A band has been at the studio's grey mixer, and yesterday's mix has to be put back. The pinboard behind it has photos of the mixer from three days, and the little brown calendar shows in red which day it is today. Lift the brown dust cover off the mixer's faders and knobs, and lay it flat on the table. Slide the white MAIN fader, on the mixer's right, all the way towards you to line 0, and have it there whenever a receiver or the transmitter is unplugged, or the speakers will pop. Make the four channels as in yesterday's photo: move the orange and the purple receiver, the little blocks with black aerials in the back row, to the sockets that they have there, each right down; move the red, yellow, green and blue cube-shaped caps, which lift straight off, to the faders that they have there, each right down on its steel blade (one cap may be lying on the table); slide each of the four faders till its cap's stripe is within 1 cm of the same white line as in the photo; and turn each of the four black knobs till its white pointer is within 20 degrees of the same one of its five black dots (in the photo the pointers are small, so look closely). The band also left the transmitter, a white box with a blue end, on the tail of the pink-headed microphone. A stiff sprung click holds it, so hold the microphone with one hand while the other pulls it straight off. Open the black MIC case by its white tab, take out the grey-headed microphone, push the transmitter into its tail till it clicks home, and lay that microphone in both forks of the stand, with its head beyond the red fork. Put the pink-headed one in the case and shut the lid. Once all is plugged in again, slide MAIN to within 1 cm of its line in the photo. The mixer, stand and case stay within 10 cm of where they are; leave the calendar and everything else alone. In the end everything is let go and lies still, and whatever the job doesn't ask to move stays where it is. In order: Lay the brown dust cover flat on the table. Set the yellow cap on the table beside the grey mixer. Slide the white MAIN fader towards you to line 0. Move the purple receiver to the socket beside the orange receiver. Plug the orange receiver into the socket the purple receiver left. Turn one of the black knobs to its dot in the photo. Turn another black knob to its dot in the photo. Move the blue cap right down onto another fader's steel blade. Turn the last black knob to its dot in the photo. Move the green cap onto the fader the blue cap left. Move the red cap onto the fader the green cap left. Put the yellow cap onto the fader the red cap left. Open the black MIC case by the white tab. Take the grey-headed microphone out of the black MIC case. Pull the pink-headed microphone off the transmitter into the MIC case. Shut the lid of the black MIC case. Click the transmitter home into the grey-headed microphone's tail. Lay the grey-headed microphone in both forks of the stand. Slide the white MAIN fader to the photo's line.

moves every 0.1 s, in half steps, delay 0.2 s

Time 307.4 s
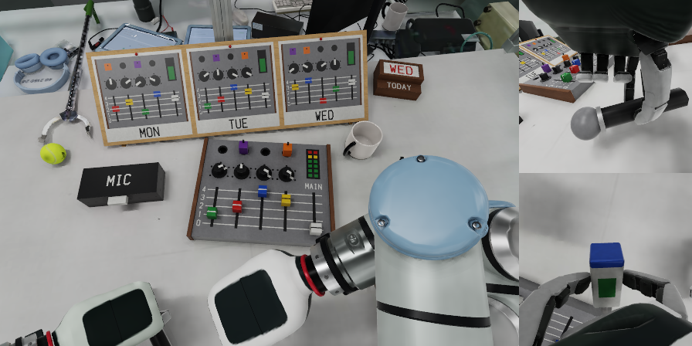C563 R496643245500600500407500463031 L436678245497600504581500558029

L579508560497510494490
L592498577497512494490
L597484596498514496490
L598466610498514496490
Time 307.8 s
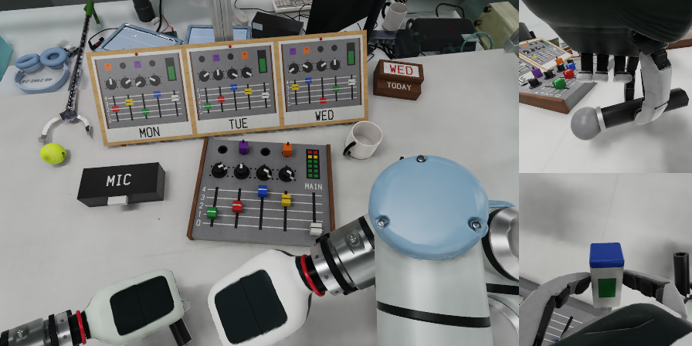C563 R496643245500600500407500463031 L447680253500600503584498554029

L591448622497516498490
L579430622496516500490
L565416619497514501490
L552408606497512501490
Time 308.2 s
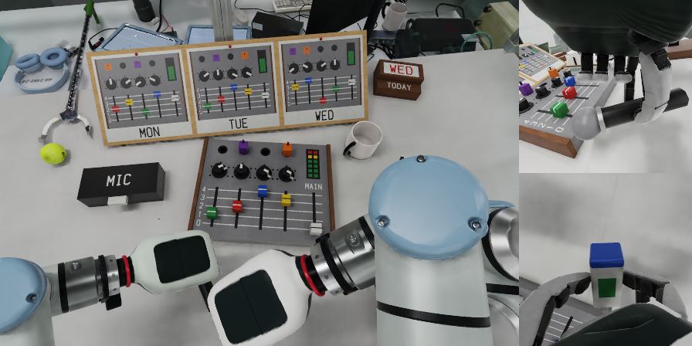C563 R496643245500600500407500463031 L464673272502600500589498546029

L538410589497510501490
L525424565498508503490
L514450540
L505478519
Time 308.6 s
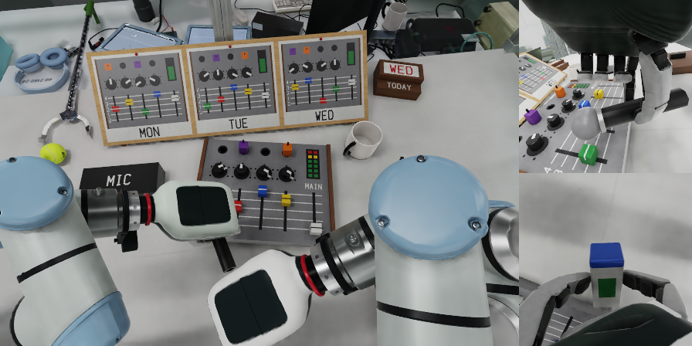C563 R496643245500600500407500463031 L473658290502600498592499539029

L500494507
hold
hold
hold
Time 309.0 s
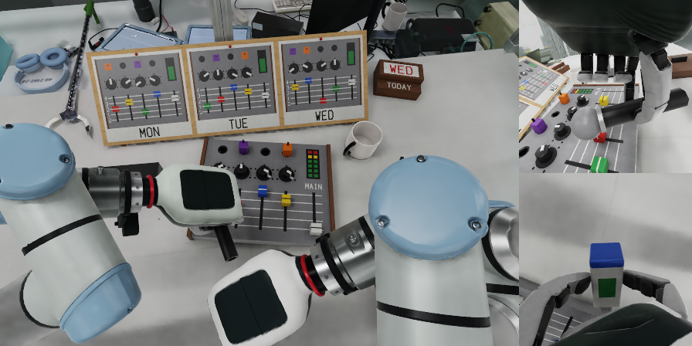C563 R496643245500600500407500463031 L475653294501600498593500538029

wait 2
R496506507506500501490
R487524522518498508490
R479544541533496515490
R474552552542496520490
R475546550541496517490
R484530535530498513490
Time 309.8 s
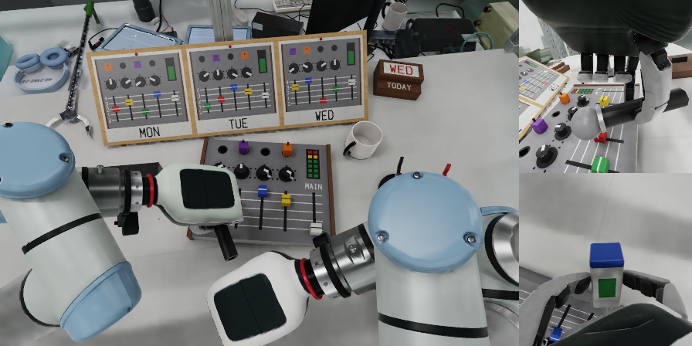C563 R493648250494599513408499461031 L474653294501600498593500538029

R493514517514498504490
R499504502
hold
hold
